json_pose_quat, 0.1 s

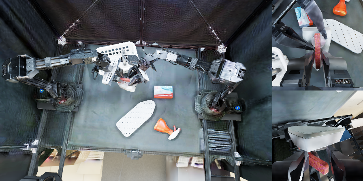R 46 58 234, -49 69 -54, -87 -37 33, 32. L 53 88 238, -13 -48 -87, -97 26 0, 9. Camera -266 -4 1051, 31 2 -95, 6 -100 0
{"right": {"position": [0.046, 0.058, 0.234], "rotation": [0.130, -0.684, 0.548, 0.463], "gripper": 0.032}, "left": {"position": [0.053, 0.088, 0.238], "rotation": [0.205, 0.588, -0.766, 0.157], "gripper": 0.009}}

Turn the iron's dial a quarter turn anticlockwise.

{"right": {"position": [0.045, 0.057, 0.231], "rotation": [0.129, -0.685, 0.549, 0.461], "gripper": 0.054}, "left": {"position": [0.053, 0.088, 0.239], "rotation": [0.204, 0.588, -0.766, 0.159], "gripper": 0.000}}
